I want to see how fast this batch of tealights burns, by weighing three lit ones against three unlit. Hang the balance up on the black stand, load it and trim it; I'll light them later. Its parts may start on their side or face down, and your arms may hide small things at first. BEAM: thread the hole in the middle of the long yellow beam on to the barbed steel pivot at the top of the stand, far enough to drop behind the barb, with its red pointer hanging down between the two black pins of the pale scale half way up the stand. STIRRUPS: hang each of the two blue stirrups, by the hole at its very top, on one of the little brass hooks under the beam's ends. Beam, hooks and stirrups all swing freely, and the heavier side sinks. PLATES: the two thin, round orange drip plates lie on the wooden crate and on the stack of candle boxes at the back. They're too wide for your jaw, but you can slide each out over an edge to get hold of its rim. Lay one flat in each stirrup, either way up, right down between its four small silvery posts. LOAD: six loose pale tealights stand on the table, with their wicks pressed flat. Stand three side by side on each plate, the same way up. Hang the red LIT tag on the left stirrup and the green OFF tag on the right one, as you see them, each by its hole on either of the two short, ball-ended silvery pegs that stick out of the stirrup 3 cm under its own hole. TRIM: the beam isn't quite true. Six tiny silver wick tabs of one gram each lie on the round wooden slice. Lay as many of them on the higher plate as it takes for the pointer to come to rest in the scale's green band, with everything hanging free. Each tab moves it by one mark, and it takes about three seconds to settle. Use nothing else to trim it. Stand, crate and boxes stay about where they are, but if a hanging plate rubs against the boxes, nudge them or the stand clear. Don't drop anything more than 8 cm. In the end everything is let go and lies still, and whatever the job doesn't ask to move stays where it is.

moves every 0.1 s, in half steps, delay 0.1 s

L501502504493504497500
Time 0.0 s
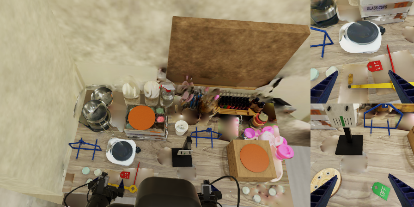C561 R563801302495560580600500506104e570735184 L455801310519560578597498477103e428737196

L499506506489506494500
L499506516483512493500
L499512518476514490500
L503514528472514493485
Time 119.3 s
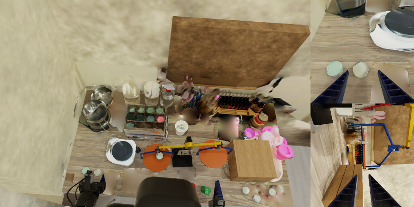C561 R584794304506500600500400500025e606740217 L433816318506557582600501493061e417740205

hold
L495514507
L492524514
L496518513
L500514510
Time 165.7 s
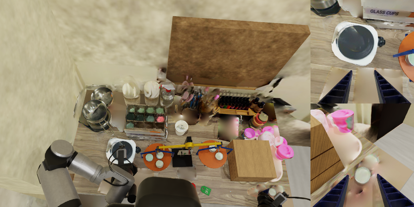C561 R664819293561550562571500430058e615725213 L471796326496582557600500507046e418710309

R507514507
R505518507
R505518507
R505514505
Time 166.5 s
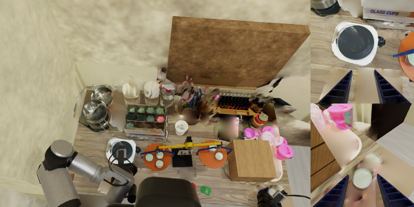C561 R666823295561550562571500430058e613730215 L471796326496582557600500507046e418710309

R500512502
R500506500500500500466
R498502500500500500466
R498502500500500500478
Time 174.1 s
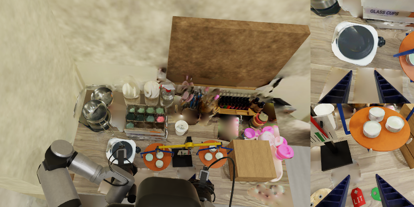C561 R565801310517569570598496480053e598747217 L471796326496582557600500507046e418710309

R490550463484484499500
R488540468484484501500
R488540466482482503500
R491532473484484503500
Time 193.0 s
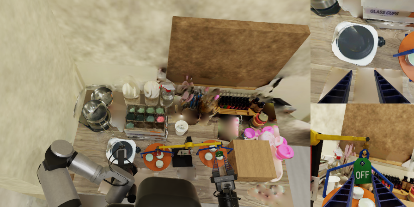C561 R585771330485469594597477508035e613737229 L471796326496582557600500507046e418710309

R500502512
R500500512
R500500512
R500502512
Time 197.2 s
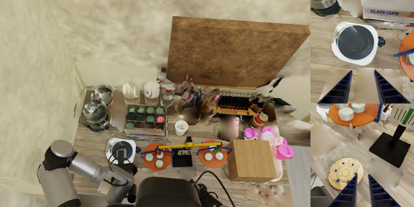C561 R544810304449560562576498565024e623721237 L471796326496582557600500507046e418710309

R492514491495492497500
R493506497498494498500
R495506497498496498500
R495508495496494499500
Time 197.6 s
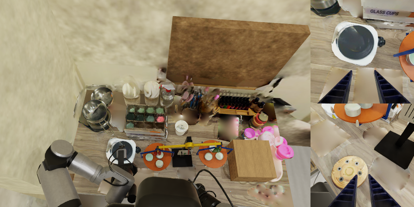C561 R543812302447562558573499568024e623721241 L471796326496582557600500507046e418710309

R495508495496494499500
R495508497498494498500
R495506497
hold
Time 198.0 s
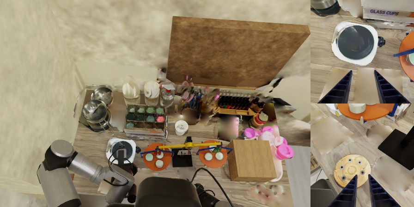C561 R542814302446564554571500571024e623721243 L471796326496582557600500507046e418710309

hold
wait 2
R496514503
R493526507
R497520505
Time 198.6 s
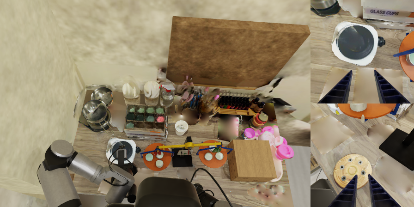C561 R540816302446564554571500571024e622723243 L471796326496582557600500507046e418710309

R497518505
R495518507
R495518507
R497514505
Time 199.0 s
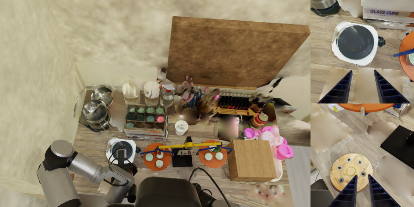C561 R540820303446564554571500571024e620726244 L471796326496582557600500507046e418710309

R498508502
R498508502
R498510502
R498512502
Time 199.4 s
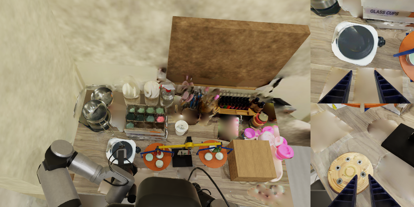C561 R539822304446564554571500571024e619728244 L471796326496582557600500507046e418710309

R498512502
R500506500498500498484
R500502500498500498484
R499500496500500500492
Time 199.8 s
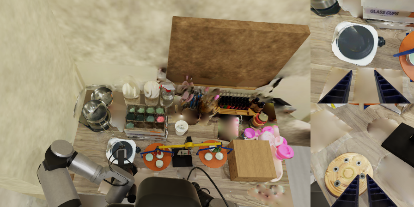C561 R539823305446564554571500571011e619729245 L471796326496582557600500507046e418710309

R501502494
R501502496
hold
hold
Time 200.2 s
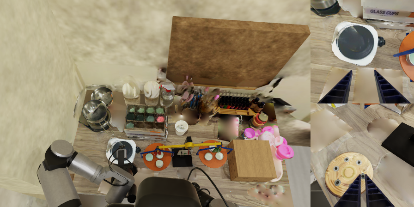C561 R539823304446564554571500571011e619727244 L471796326496582557600500507046e418710309

R502480498
R504460499
R528438509500510500500
R554430517500520500500
R575432521500528500500
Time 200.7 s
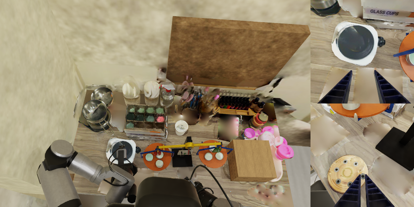C561 R545813306450565558576500565011e623720243 L471796326496582557600500507046e418710309

R583436522502532500500
R587438521502532500500
R585438520502530500500
R587438521502530500500
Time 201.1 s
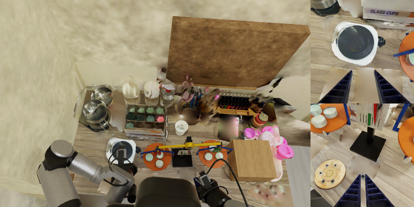C561 R564800310465565568589500545011e627705238 L471796326496582557600500507046e418710309

R585438522502528500500
R579442523500526500500
R573448524500524500500
R545472535500516500500
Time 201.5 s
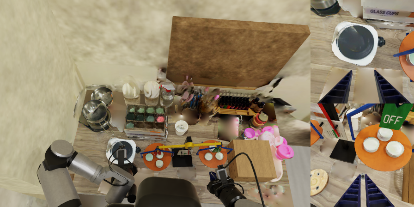C561 R581789315480565574597501526011e628692238 L471796326496582557600500507046e418710309

R517494542502506498500
R504500532
R499504527
R494508523
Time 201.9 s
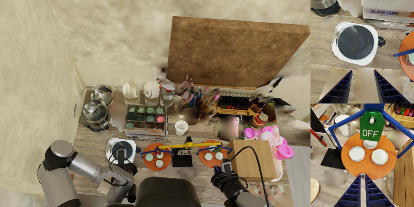C561 R583789321483564574597500523011e628691239 L471796326496582557600500507046e418710309

R494506523
R495506519
R496504515
R497502509
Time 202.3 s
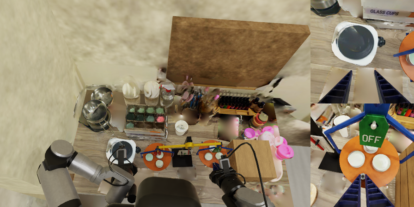C561 R582790325482564575597500523011e628695240 L471796326496582557600500507046e418710309

R499504506
R497508505
R497510507
R499510506
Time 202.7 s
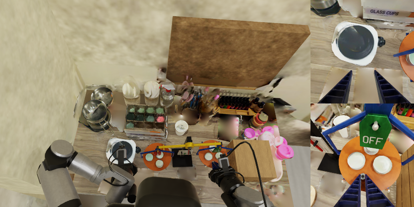C561 R582792326482564575597500523011e628697241 L471796326496582557600500507046e418710309

R501506504500500500511
R498502500500500500511
R498498500500500500508
hold
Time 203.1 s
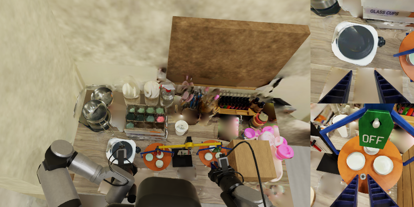C561 R582793327482564575597500523021e628699241 L471796326496582557600500507046e418710309

hold
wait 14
R503492483
R509482468
R508478452
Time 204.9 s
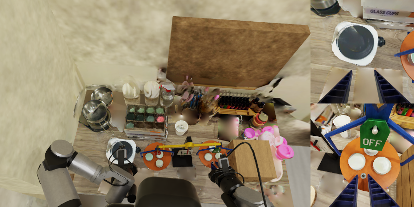C561 R583790324483564575597500523021e628695240 L471796326496582557600500507046e418710309

R504476442
R478500445498492500500
R455524453498484500500
R458526467498488502500
